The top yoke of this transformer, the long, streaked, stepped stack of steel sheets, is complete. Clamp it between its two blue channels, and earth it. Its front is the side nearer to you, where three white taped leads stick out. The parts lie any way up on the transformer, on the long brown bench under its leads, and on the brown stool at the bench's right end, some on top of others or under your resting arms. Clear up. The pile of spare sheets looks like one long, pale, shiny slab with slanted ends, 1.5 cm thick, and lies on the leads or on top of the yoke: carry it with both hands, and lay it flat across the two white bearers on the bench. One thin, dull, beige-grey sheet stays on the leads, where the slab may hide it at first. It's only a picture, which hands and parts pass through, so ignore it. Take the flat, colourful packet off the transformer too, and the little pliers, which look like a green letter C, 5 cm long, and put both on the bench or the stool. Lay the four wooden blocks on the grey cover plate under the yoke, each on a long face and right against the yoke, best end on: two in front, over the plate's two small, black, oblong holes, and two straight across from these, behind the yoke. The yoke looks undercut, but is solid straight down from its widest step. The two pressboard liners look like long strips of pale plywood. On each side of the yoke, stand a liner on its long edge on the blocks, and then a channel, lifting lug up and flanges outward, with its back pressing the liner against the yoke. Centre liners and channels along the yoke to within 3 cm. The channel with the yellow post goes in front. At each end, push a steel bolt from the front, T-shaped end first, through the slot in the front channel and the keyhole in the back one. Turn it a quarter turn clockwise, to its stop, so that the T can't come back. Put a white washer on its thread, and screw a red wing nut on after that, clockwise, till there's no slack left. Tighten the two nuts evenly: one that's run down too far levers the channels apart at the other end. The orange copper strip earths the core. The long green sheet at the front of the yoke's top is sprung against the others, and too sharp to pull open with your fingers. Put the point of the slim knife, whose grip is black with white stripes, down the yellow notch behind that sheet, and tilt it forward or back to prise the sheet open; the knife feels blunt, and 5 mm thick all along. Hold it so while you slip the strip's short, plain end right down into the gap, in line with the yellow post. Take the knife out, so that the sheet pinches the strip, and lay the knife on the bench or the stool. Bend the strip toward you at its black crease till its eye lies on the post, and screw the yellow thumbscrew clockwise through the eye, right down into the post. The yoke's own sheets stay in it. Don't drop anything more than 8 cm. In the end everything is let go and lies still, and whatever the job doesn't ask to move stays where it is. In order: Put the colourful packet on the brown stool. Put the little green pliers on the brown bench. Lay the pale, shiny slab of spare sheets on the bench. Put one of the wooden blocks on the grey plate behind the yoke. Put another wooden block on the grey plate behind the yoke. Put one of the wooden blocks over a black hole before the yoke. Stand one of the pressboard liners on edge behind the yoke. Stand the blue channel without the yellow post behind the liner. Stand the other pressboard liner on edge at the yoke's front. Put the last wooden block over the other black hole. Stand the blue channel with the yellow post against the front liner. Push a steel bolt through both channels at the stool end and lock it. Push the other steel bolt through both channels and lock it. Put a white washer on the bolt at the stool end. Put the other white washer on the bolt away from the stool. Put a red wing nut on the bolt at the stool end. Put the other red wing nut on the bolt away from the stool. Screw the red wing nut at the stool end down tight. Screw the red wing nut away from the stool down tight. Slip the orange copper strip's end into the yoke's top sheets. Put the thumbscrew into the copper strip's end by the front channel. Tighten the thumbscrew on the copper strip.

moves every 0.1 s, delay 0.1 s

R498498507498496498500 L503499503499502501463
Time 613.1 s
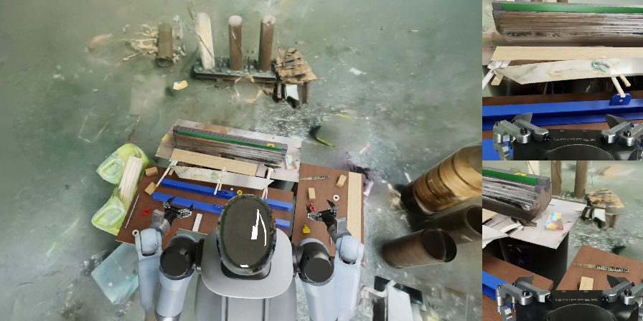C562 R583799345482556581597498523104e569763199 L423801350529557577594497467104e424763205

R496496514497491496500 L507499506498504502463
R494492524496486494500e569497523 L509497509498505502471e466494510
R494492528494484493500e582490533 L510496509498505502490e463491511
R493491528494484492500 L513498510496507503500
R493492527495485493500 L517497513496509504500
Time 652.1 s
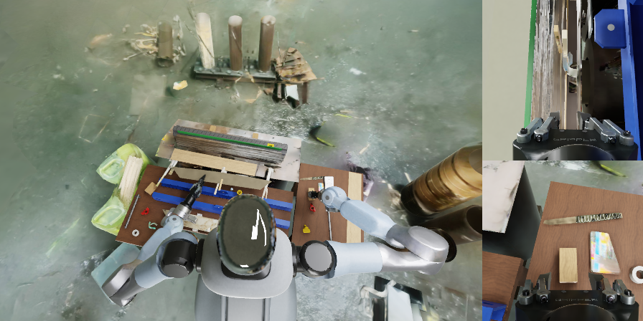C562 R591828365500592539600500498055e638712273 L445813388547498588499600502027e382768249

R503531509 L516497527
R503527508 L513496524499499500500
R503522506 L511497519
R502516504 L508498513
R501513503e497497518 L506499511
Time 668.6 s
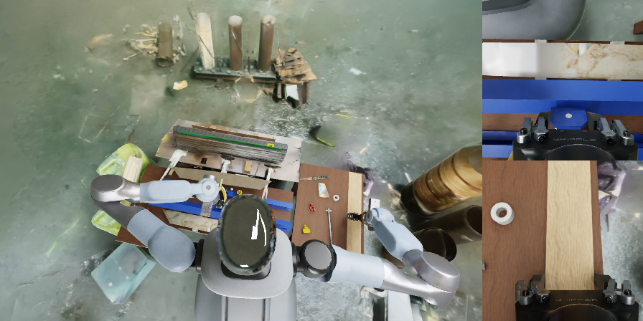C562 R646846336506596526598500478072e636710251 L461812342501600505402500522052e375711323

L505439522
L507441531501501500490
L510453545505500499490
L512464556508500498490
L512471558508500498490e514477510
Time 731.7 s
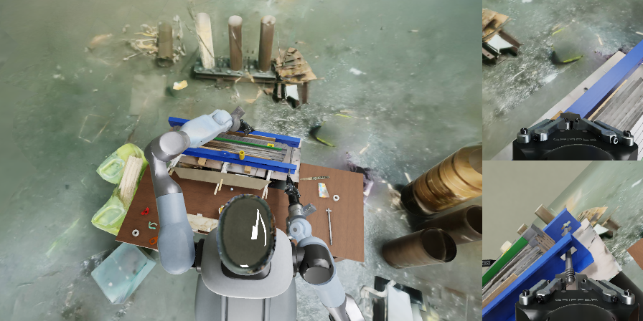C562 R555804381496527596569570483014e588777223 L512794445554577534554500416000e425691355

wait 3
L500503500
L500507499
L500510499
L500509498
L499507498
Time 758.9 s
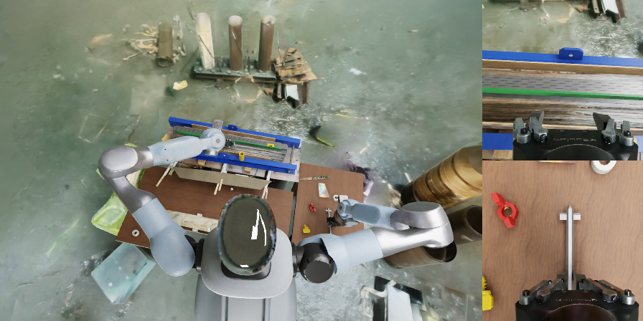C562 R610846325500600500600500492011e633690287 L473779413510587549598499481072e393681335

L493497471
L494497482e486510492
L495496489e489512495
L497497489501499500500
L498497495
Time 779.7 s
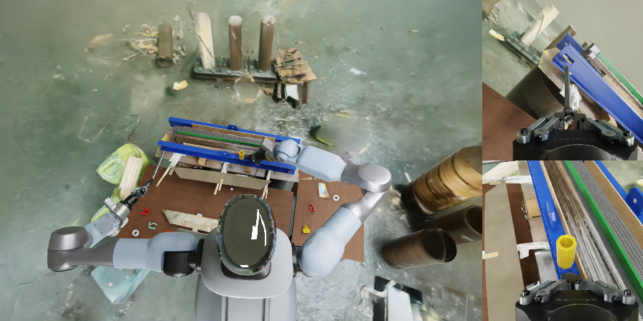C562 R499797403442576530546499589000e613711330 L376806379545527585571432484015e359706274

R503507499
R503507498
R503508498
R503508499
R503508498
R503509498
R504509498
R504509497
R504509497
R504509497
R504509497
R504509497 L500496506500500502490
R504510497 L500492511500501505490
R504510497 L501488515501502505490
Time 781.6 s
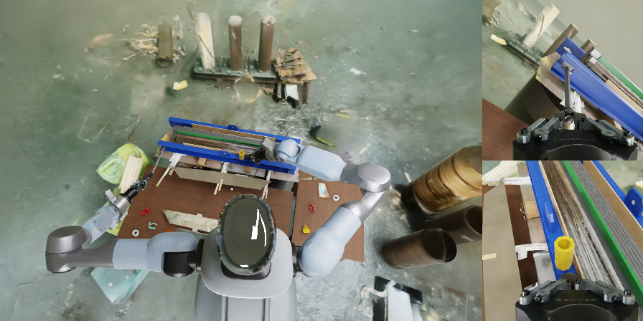C562 R498797404442575531546499589000e612711330 L376803386543531585576437484015e359705273

R504509497
R504510497
R504510497
R504509497
R504509497
R504509497
R504509497
R504509497 L501500503
R504509497 L502500505
R504509497 L502500506
R504509497 L501499506
R504509497 L501499507
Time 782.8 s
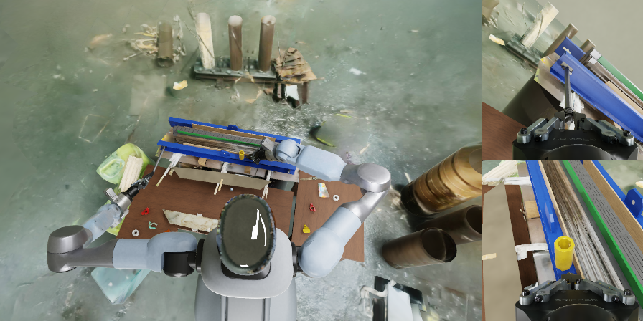C562 R498797404442575531546499589000e612711330 L376803388544531585576437483015e359706274

R504510497 L501499506
R504510497 L502500506
R504510497 L502500506
R504509497 L502500507
R504509497 L501500506
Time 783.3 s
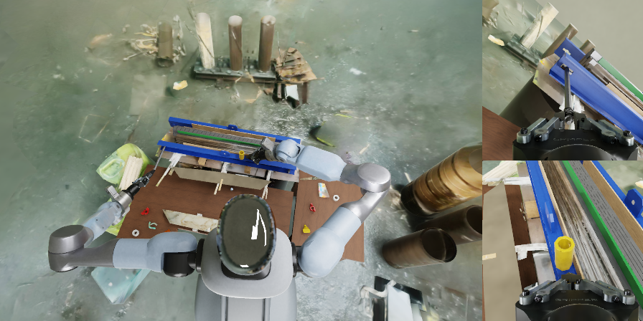C562 R498796404442575531546499589000e612711330 L377803390544530585576437483015e359707274

R504509497 L501499507
R504509497 L501499506
R504509497 L502500506
R504509497 L502500506
R504510497 L502500507
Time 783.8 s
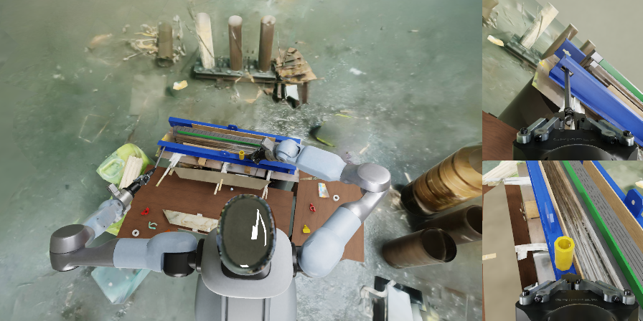C562 R498796404442575531546499589000e612711330 L378803393544530585576437483015e359709275

R504510497 L500499504
R504509497
R504509496
R504509496
R504509496
R504510496
R504510497
R504510497
R504500496498500498500 L501500506
R505490496497500498500 L503501513
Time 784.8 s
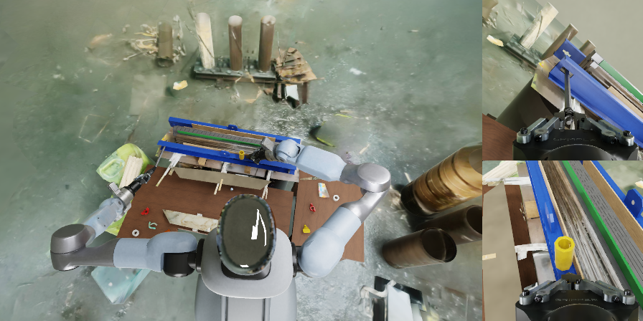C562 R498796404442575531546499589000e612710330 L378803395544531585576437484015e359710275

R504471503 L506500517
R501453512500501500500e496466500 L506500516
R496456538502506502500e485468511 L505500515
R494469557503509502500 L505500516
R494485566503510502500 L506500516
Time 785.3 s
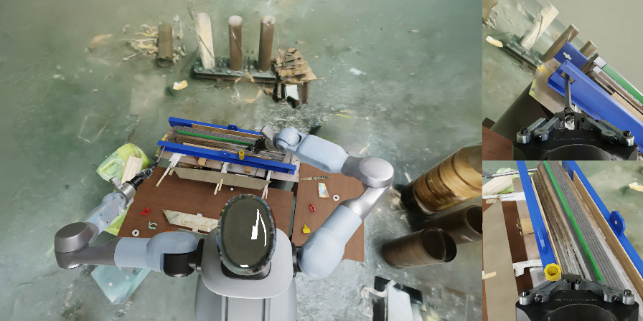C562 R497782412443576532550501587000e608701332 L380803402544531585576437484015e359714277

R494490570503511503500 L506500516
R494501568502511503500e463500528 L505500516
R495508567502510503500e460502527 L505500516
R500518553502508501500 L505500516
R502525539502507501500 L505500516
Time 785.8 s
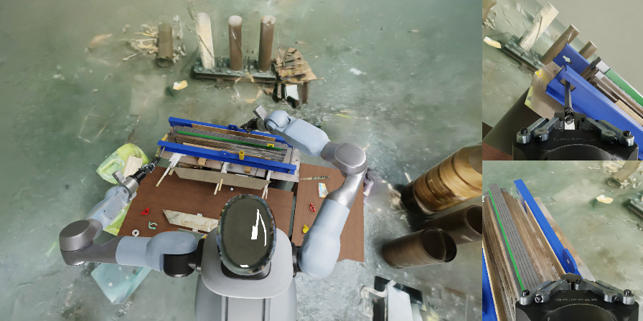C562 R491779444446571544563500578000e592701344 L381803410544531585576437484015e359719280

R503535517500504501500 L505500517
R501536503 L505500517
R502530497e495507503 L505500514
R500522497e495502503 L504500511
R500510499 L502499506
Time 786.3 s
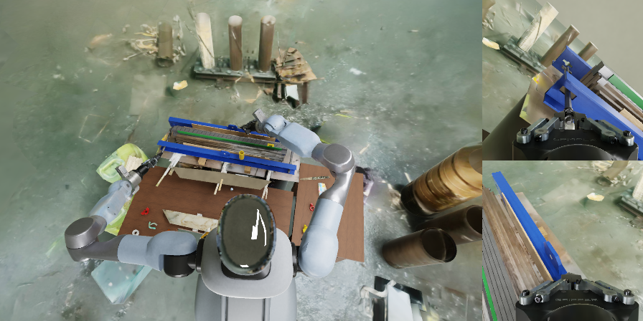C562 R491794450447570547567501575000e586708348 L383803417544531585576437484015e360723283

R501502501 L501499503
R501502500
R501502499
R501502499 L502500501
L502501501
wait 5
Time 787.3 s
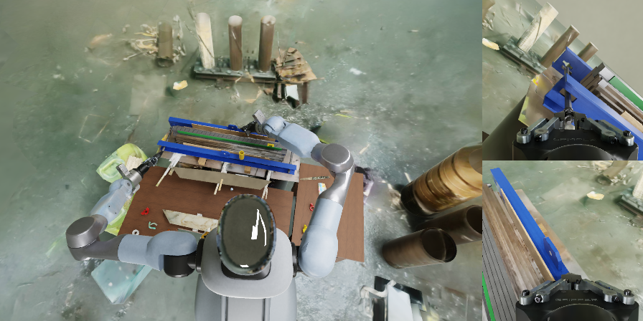C562 R491795450447570547567501575000e585709348 L384803418544531585576437484015e360724284

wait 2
R500502500
R499506500
R500509499
R500509500
R500508498
R500510496
R500510494
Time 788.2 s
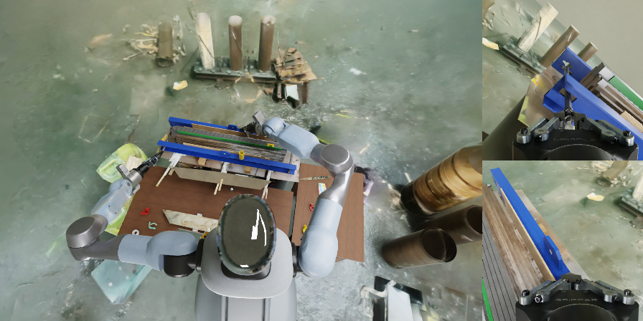C562 R491796450446569548567501574000e585710349 L384803419544531585576437484015e360724284

R500512493
R500511493e498498501
R500512493e497498501
R500513493498499498500
R500513492
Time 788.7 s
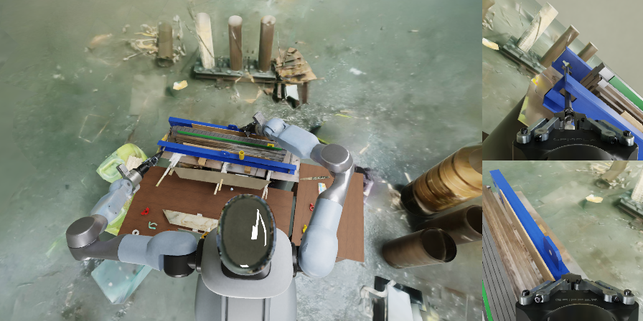C562 R491796450446569549567500574000e585709349 L384803419544531585576437484015e360724284

R500513492
R500514492
R500514492
R500514492
R500515492498500498500
R500515492498500498500
R500515491498499498500
R500516491497499498500
R500516491497499498500
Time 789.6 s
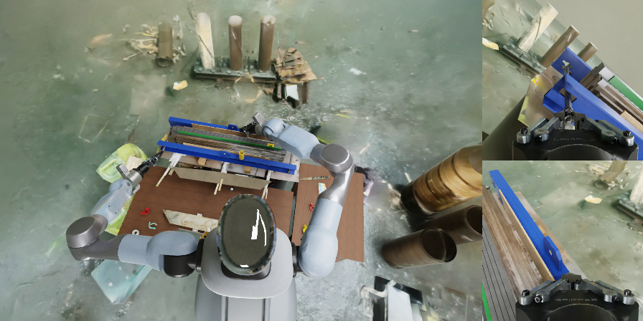C562 R491796451446568549567500574000e585709349 L384803419544531585576437484015e360725284

R500516491497499498500
R500517491497499498500
R500517491497499498500 L501500502501500500490
R501517491497499498500 L501500505
R501517490497499498500 L502500506501500499490
R501518490498499498500 L501499507502500499490
R501518490498499498500 L500499504
R501518490497500498500 L499499502
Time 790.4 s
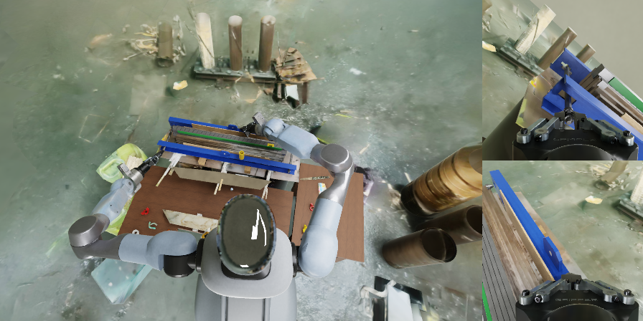C562 R491796451446568550567499574000e584709349 L385804421544528585575437482015e360726285

R501519490497500498500
R501519489497499498500
R501519489497499498500
R501519489496499498500
R501519489496499498500
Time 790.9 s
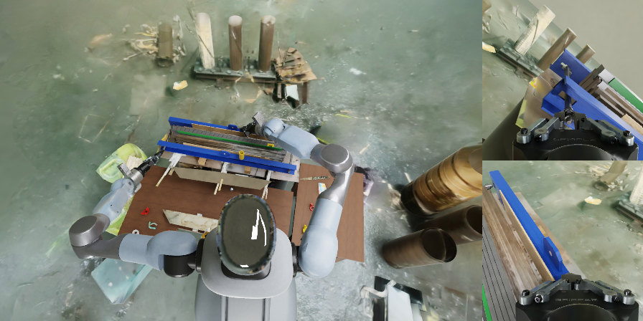C562 R491796451446568550567499574000e585709349 L384803421544528585575437482015e361727285

R501519489497499498500
R501519489497499498500
R501520489497499498500
R501520489497499498500 L500500501
R501520489496499498500 L499500503
R501520489496499498500 L500500504
R501520489496500498500 L501501504
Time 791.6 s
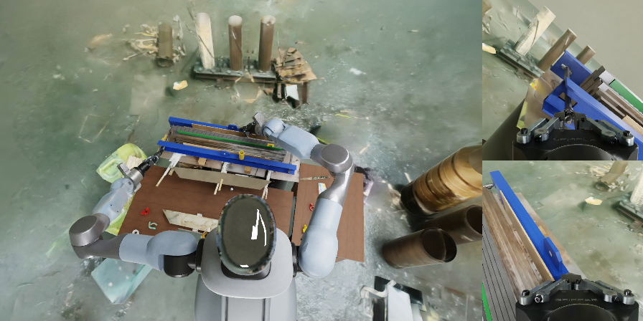C562 R490796451446568550567499574000e585709349 L384803422544528585576437482015e361727286

R501520489497500497500 L502501503
R501520489497499497500 L501500503
R501520488496499498500 L501500504
R501519488496499498500 L501500504
R501519489496499498500 L502500504
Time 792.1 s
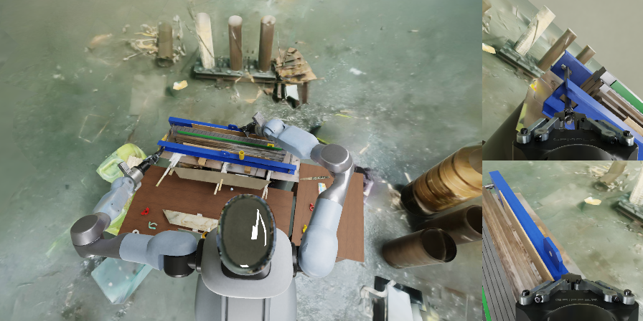C562 R490796451446568550568499574000e585709349 L384803423544528585575437482015e361728287

R501519489496499498500 L501500504
R502519489496499498500 L501499505
R502519489497499498500 L501500504
R501520489497499497500 L502500504
R501520489497499497500 L502500504
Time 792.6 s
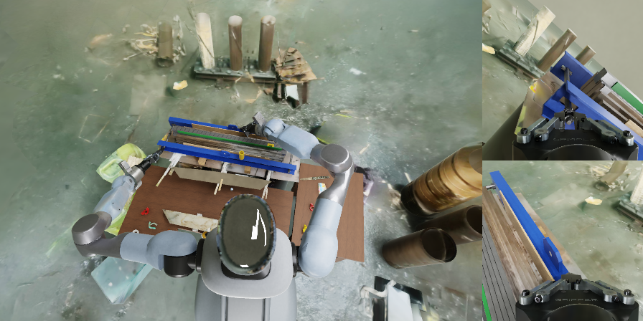C562 R490796451446568550567500574000e585709349 L385803425544528585575437482015e361729288

R501520489496499498500 L502500505
R501519489496499498500 L501500505
R502519489497499497500 L501500505
R502519489497500497500 L501500504
R501519489497499497500 L502500505
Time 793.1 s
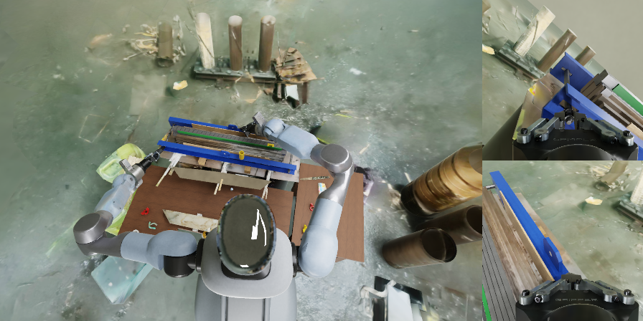C562 R490796451446568550567499574000e585709349 L385803427544528585575437482015e362730289

R501519489496499498500 L502500505
R502518489496499498500 L502500503
R502518489496499498500
R502519489497499498500
R502519489497499498500
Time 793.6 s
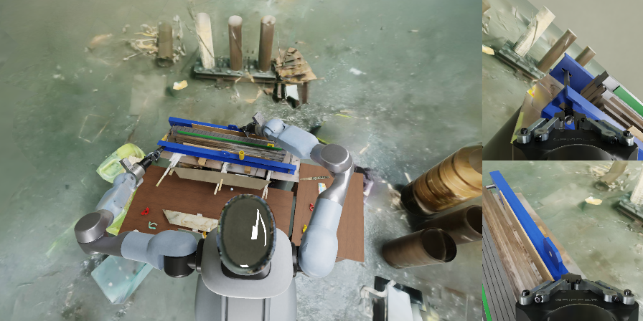C562 R490796451446568550567499574000e584709349 L385803428544528585575437482015e362731289

R502519489497499498500
R502520489496499498500
R502520489496500498500
R502520489496500497500
R501520488497499497500
R501520488497499497500
R502519488496499498500
R502519488496499498500
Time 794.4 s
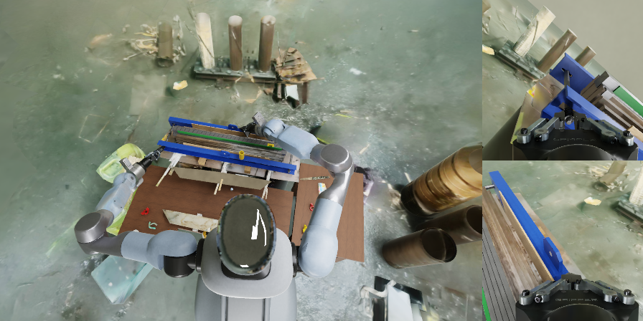C562 R490796451446568550568499574000e584709349 L385803428544528585575437482015e362731290

R502519489496499498500
R502519489496499497500
R502519489497499497500
R502519489497499497500
R502519489497499498500
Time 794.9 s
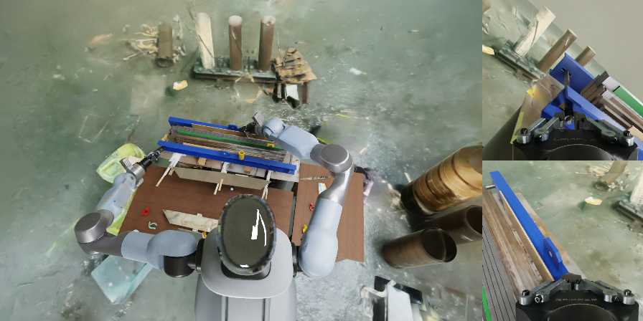C562 R490796451446568550567499574000e584709349 L385803428544528585575437482015e362731290

R502519489496499498500
R502519489496499498500
R502519489496499498500
R502519489497499497500
R502520489497500497500
R502520489497500497500 L500501500502500507490
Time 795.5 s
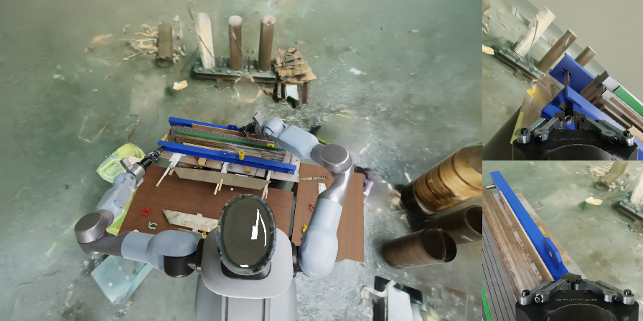C562 R490796451446568550567499574000e584709349 L386803428544528585575437482015e362731289

R502520488496499498500 L499501500504500514490
R502519488496499498500 L500499499506500522490
R502519489496499498500 L500499498507500527490
R502519489496499498500 L501500498509500532490
R502519489496499498500 L500500498510500535490
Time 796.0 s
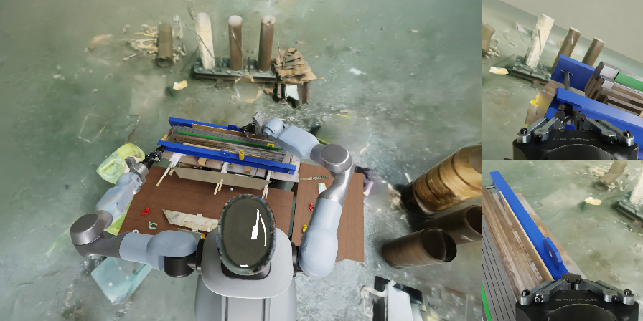C562 R490796451446568550567499574000e585709349 L386803429532534588593470478015e361727287

R502520489497499497500 L501500498510500535490
R502520489497499497500 L500500498510500536490
R502520489496499498500 L501500498510500535490
R502520489496499498500 L501501498509500533490
R502520489497499497500 L501501498508500530490e502512500
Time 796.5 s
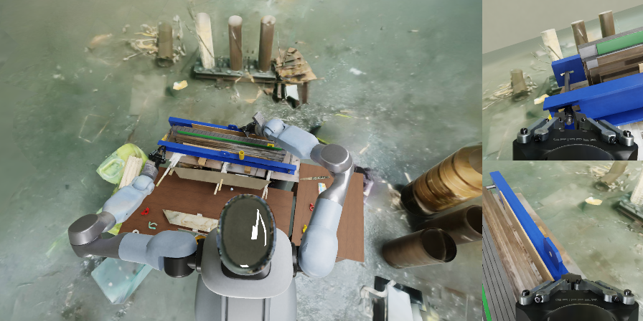C562 R490796451446568550567500574000e585709349 L386803429509533594590537478015e361726287

R502521489497500497500 L501501498508500528490e503515500
R502521488497499497500 L500502498507500524490
R502520488496499498500 L500502499506500521490
R502520488496499498500 L500502499505500517490
R502519489496499498500 L500502499504500514490
